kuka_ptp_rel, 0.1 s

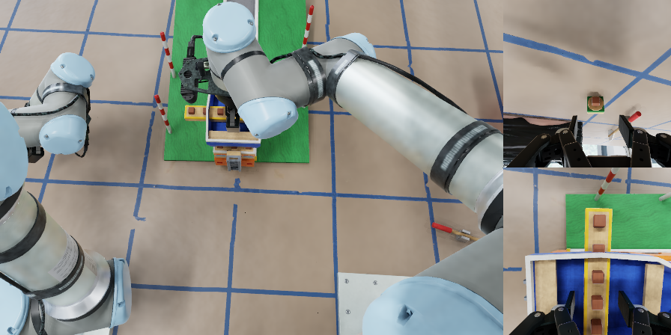R joints 120 -80 105 -123 -94 -62, 433 6 175, 14 1 -99, 99 2 14, 59. L joints -76 -102 -133 -41 135 80, 369 522 66, -25 66 -71, -94 -35 0, 59. Camera -4 -44 900, 39 1 -92, 5 -100 1

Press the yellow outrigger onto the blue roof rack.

R: PTP_REL {A1 0.00, A2 0.09, A3 0.06, A4 -0.15, A5 0.00, A6 0.00}
L: GRIP(59.3)
